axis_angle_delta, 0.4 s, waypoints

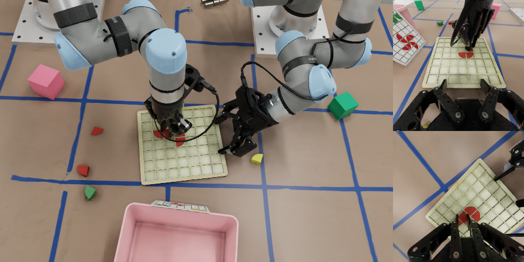R 409 -13 21, 0 0 -100, 60 80 0, 25. L 421 117 10, 9 -70 -71, -99 -14 0, 89. Camera 866 10 817, -50 6 -87, 0 100 7

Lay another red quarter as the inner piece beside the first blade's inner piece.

right position: -0.5 -0.6 -0.2; rotation: -0.02 0.05 1.00 0.6; gripper: 4.0
left position: 0.0 0.0 0.0; rotation: 0.06 0.60 0.80 0.6
